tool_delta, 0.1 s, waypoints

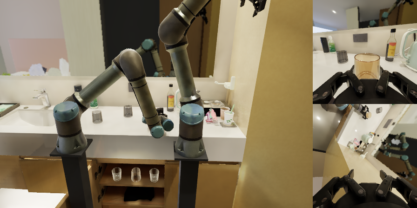R 478 -98 1136, 15 71 69, -52 -54 66, 88. L -12 610 1404, -27 17 95, 96 1 27, 76. Camera 1156, 0 35 94, 100 0 0

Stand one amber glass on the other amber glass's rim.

R499500499500500501500 L479484408482499503474
